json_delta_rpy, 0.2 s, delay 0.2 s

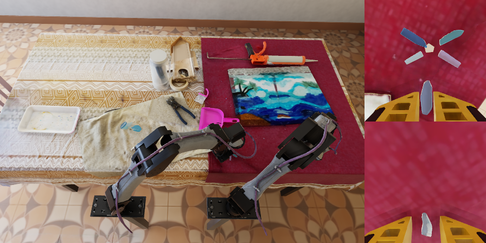R 260 -537 12, -1 1 -100, -84 54 1, 22. L 224 -197 35, 13 -24 -96, -87 -49 0, 9. Camera -148 -16 955, 50 0 -87, 1 -100 1

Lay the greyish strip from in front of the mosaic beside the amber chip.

{"right": {"grip": 0.23}, "left": {"position": {"x": 0.5, "y": 0.6, "z": -0.3}, "rotation": {"roll": 0.2, "pitch": 0.0, "yaw": -0.1}, "grip": 0.00}}
